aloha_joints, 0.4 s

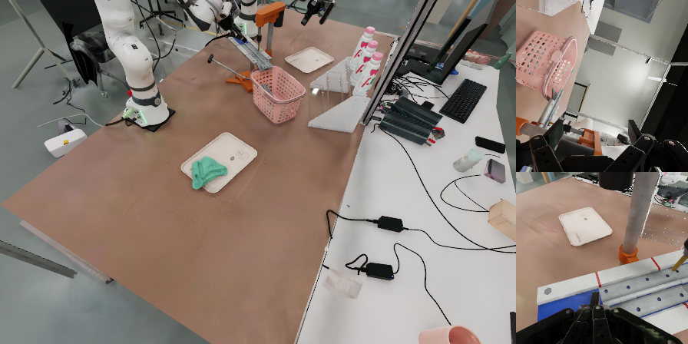R joints 65 4 5 -134 -86 159 109, 216 46 218, 54 46 -71, 65 -76 0, 0. L joints -1 9 -6 -130 -94 95 29, 499 207 353, 1 -100 0, 34 1 94, 88. Camera 845 -1154 858, -22 54 -81, 90 44 5
[-0.010, 0.156, -0.107, -2.277, -1.636, 1.661, 0.513, 1.00, 1.141, 0.064, 0.093, -2.347, -1.505, 2.771, 1.894, 0.00]

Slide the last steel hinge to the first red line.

[-0.010, 0.156, -0.107, -2.277, -1.636, 1.661, 0.513, 1.00, 1.138, 0.059, 0.090, -2.355, -1.504, 2.776, 1.893, 0.00]
